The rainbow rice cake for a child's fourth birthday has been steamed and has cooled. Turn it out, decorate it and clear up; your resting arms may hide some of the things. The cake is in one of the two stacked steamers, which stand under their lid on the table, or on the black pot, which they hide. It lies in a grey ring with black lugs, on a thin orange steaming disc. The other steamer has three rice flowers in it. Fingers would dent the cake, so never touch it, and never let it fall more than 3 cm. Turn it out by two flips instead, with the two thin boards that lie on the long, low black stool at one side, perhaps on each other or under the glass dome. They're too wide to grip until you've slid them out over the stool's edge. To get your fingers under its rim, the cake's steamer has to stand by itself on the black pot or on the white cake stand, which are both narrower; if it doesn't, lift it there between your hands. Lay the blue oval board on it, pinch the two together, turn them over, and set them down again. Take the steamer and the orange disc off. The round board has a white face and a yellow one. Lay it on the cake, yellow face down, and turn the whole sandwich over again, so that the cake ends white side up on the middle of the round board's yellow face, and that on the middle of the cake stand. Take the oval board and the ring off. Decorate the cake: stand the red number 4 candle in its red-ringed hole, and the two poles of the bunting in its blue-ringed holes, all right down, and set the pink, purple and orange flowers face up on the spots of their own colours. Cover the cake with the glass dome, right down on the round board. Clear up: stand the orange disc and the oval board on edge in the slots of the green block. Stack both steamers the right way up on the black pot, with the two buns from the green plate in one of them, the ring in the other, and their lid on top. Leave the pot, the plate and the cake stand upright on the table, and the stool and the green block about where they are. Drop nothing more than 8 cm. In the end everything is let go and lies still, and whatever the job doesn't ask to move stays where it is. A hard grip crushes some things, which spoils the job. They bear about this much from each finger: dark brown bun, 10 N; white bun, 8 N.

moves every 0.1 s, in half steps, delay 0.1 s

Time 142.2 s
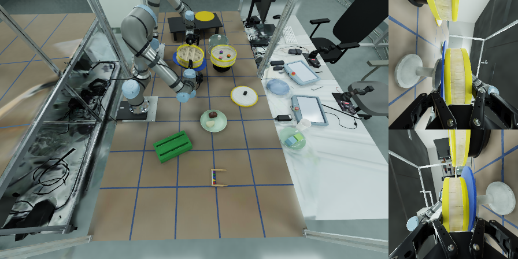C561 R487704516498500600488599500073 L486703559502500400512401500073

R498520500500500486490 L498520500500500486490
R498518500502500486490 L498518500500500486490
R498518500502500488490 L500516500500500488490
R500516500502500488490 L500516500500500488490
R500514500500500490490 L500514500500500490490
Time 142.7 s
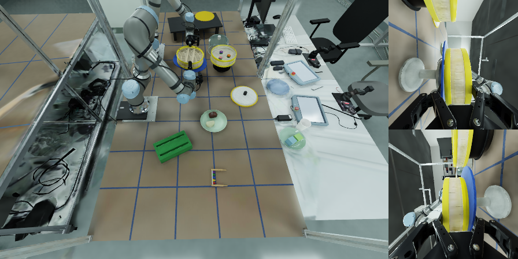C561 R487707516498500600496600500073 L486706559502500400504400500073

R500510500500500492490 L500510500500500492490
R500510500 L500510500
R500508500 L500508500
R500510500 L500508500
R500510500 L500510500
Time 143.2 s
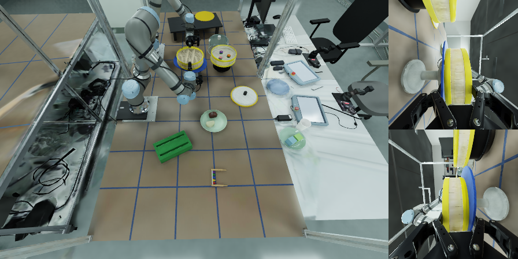C561 R487709516498500600500600500073 L486708559502500400500400500073

R500510500 L498510500
R500510500 L498510500
R500508500 L498510500
R498508500 L500508500
R498508500 L500508500
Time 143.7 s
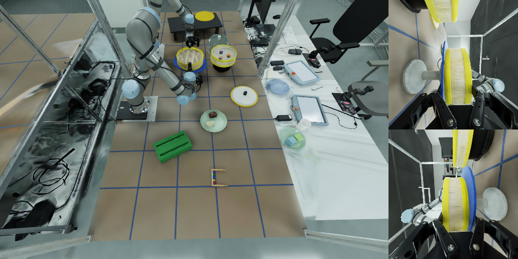C561 R487710516498500600500600500073 L486709559502500400500400500073

R498508500 L500508500
R500510500 L500510500
R500508500 L500508500
R500506500 L500506500
R500504500 L500504500
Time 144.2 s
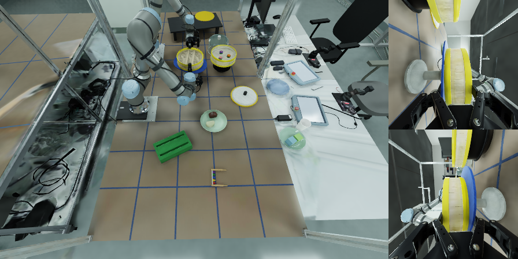C561 R487711516498500600500600500073 L486710559502500400500400500073

hold
hold
hold
R500502500500500500515 L500502500500500500516
R500502500500500500515 L500502500500500500516
R500502500500500500515 L500502500500500500516
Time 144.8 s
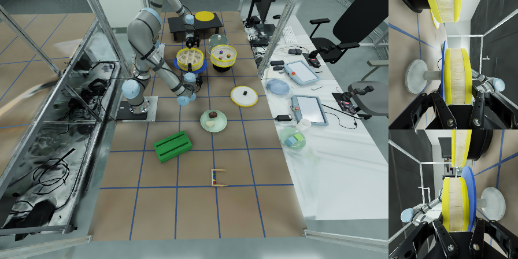C561 R487711516498500600500600500073 L486710559502500400500400500073

R500500500500500500515 L500500500500500500516
R500500500500500502511 L498500500500500502512
L498500500
hold
hold
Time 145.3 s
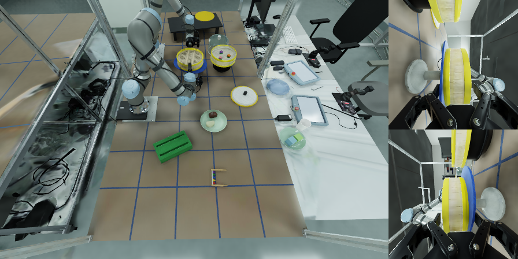C561 R487711516498500600500600500088 L486710559502500400500400500088

hold
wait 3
R500500488 L500500512
R500500478 L500500524
R500500466 L500500534
R500500460 L500500542
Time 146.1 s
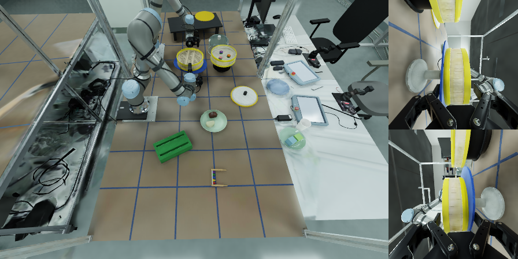C561 R487711515498500600499600500088 L486710560502500400501400500088

R500500460 L500500542
R500500458 L500500544
R500500456 L500502546
R500500454 L500502548
R500500452 L500502548
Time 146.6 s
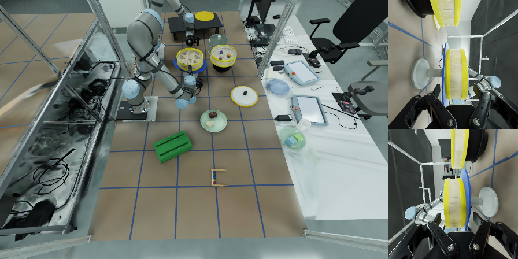C561 R488711509498500600499600500088 L486710566502500400500400500088

R500500456 L502502546
R500500468 L500490534504506502460
R500500478 L500478522508514504460
R500500488 L500470512510518504460
R500500494 L500462506512522506490
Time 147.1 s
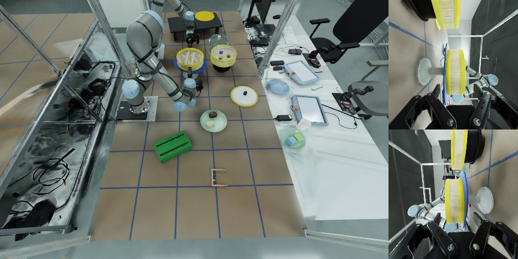C561 R487711503498500600499600500088 L486709572500501400501400499080

L498458502514524506464
L498458500514524508480
L498458500516524508489
L498460500516522506489
L500462500516520506500
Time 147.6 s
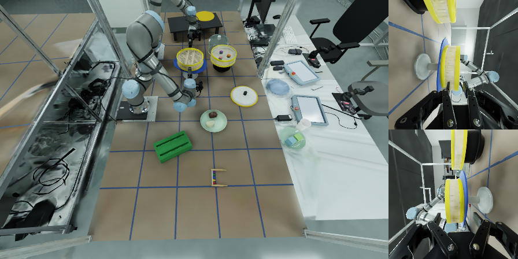C561 R487711502498500600499600500088 L486704573488508401504400491037

L500466500514518506500
L500470500514516504500
L500472498514516504500
L500474498512514504500
L500476498512512504500
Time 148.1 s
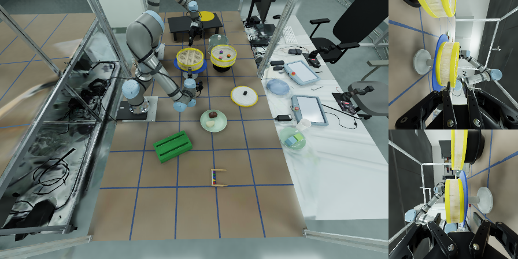C561 R487711502498500600499600500088 L485699573478515404506402483036

L500478498510510504500
L500480500510510502500
L500484500508508502500
L500486500508508502500
L500486498506506502500
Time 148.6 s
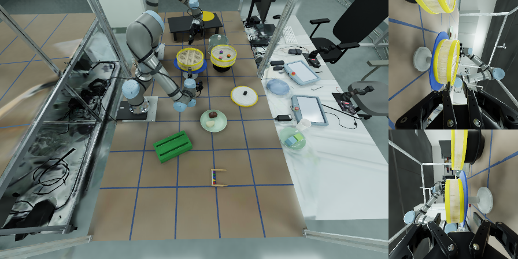C561 R487711502498500600500600500088 L485696573473520406506403478036

L500488498506506502500
L500488498506506502500
L500490498506506502500
L500490500506504500500
L500490500506504500500
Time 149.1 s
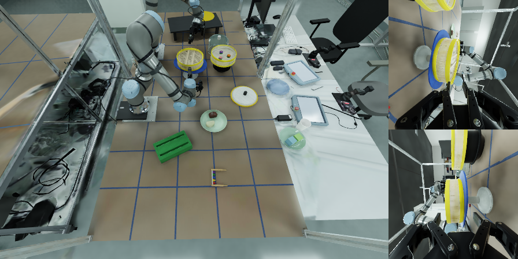C561 R487711502498500600500600500088 L485694573470523407507404474036

L500490500504504500500
L500490498504504500500
L500490498504504500500
L500490498504504502500
L500492498504504502500
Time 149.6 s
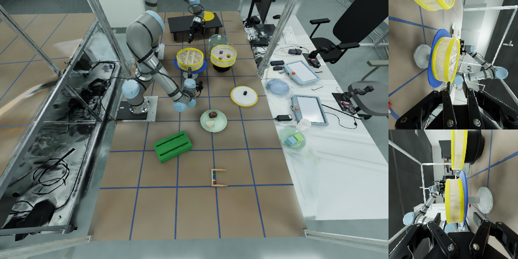C561 R487711502498500600499600500088 L485693573468525409507404472036

L500492498504504502500
L500492498506504500500
L500492500504504500500
L500494500516492536500
L502496500528482572500
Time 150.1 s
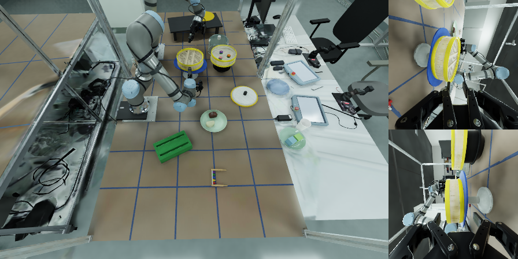C561 R487711502498500600499600500088 L485692573466527410507405469036

L502496498541470604500
L502498498549464626500
L500498498541470602500
L500500498528480572500
L500500498516488540500
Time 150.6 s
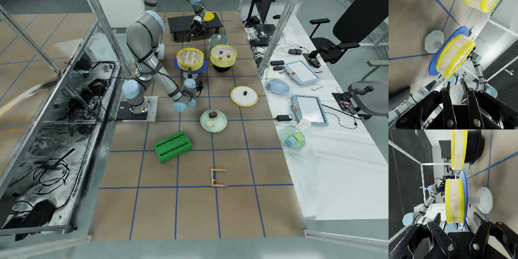C561 R487711502498500600499600500088 L485691573465527410554428457036

L500500498508494520500
L502500498504498508500
L494502496506504502500
L476512486514516496500
L454526476530534488500
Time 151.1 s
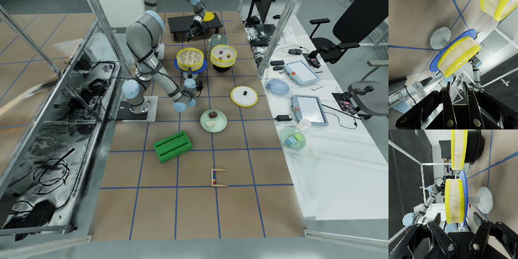C561 R487711502498500600499600500088 L485691573465528411564438455036

L434542470550552478500
L428554470572564468500
L438560478592570453500
L466550486604568437500
L502530490610558421500
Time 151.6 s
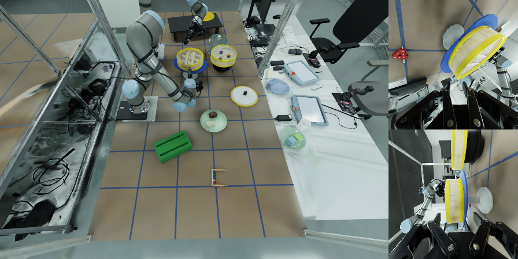C561 R487711502498500600499600500088 L475698569449556435540448424036

L540498486605546409500
L566464478595530401500
L580434470577518402500
L576418464557508410500
L560424468540504430500
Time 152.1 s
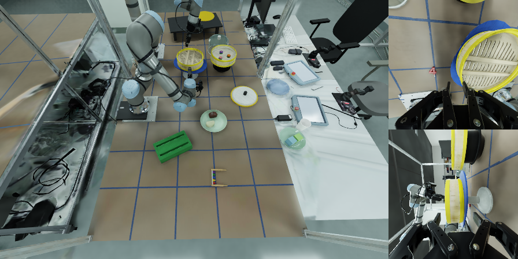C561 R487711502498500600499600500088 L480698567475596487505487401036

L540442474524500452500
L522464484512500472500
L510480490506500486500
L504492494502500494500
L502496496
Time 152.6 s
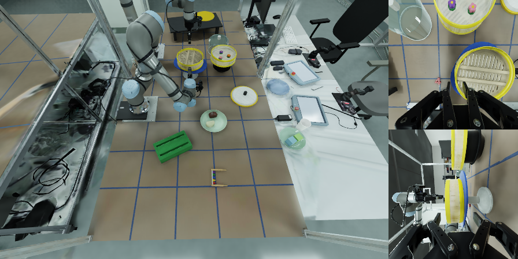C561 R487711502498500600499600500088 L486690564499600500502500400036

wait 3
L500512498
L500524498
L500536500
L498546500
L500548502
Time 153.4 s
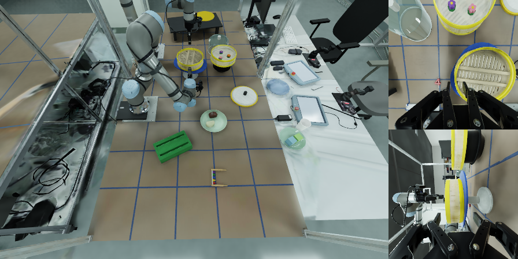C561 R487711502498500600499600500088 L487692564500600500502500400036

L500544502
L500546502
L500546502
L500550502
L500550502
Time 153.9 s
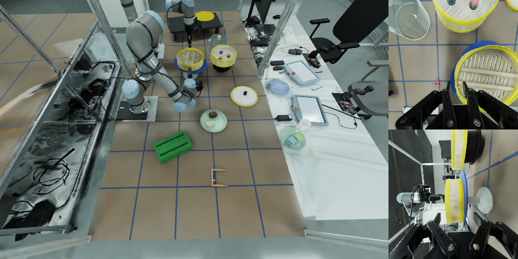C561 R487711502498500600499600500088 L487698564500600500502500400036

L500552504
L500546504
L500534504
L498522502
L498514502500500500464
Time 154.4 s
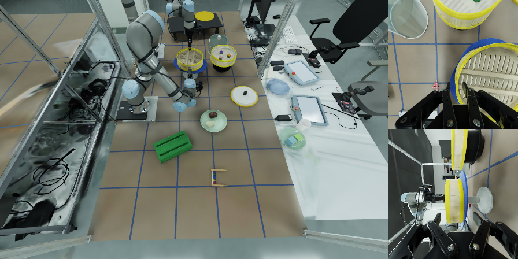C561 R487711502498500600499600500088 L487705564500600500502500400036

L498508500500500500464
L500506500500500500464
L500504500
L500504500500500500479
L498504502500500502492
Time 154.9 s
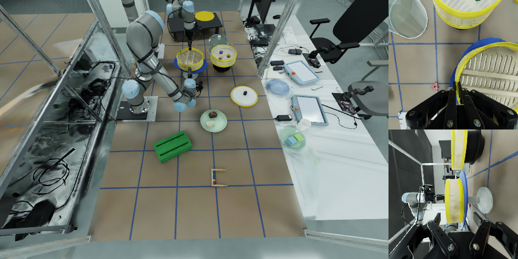C561 R487711502498500600499600500088 L487706564500600500502500400008

L498504502500500502492
L498504502500500502492
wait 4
L498494500492500500492
L498484500482500500492
L498472500482500500492
L500462500486500500492
L500456500492500500492
L500452500
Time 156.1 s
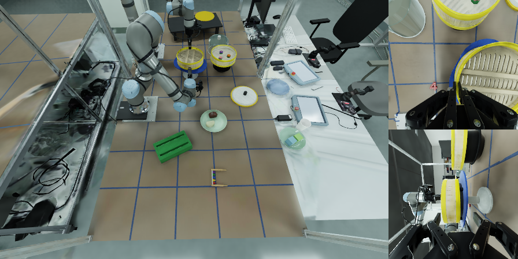C561 R487711502498500600499600500088 L486703564500600494502494400008

L502450500
L500450500
L500450500
L500460500
L502464488486500500492
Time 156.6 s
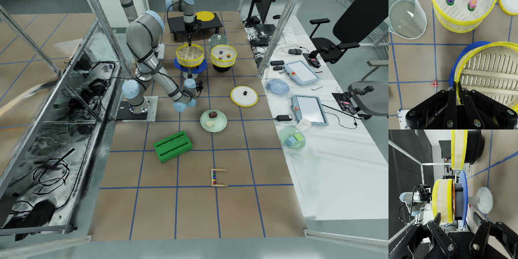C561 R487711502498500600499600500088 L486696564500600493502493400008

L502468478474500500492
L502472472468500498492
L502472466460500498492
L500474462456500498492
L500476464458500498492
